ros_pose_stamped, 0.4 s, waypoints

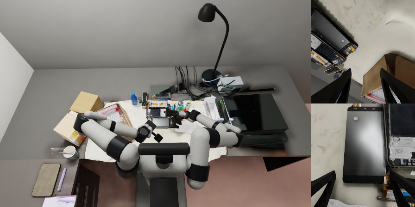R 384 -74 35, -1 62 -79, 100 0 -1, 89. L 277 85 146, 34 5 -94, -72 65 -23, 49. Camera -182 25 1226, 52 0 -85, -2 -100 -1
right_pose: {position: {x: 0.3837, y: -0.0741, z: 0.0354}, orientation: {x: -0.669, y: -0.668, z: -0.228, w: 0.233}}
right_gripper: {position: 0.0889}
left_pose: {position: {x: 0.2766, y: 0.0849, z: 0.1461}, orientation: {x: -0.414, y: 0.893, z: -0.048, w: 0.170}}
left_gripper: {position: 0.0487}

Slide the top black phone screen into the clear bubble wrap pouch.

right_pose: {position: {x: 0.3854, y: -0.0731, z: 0.0280}, orientation: {x: -0.668, y: -0.669, z: -0.232, w: 0.229}}
left_gripper: {position: 0.0500}
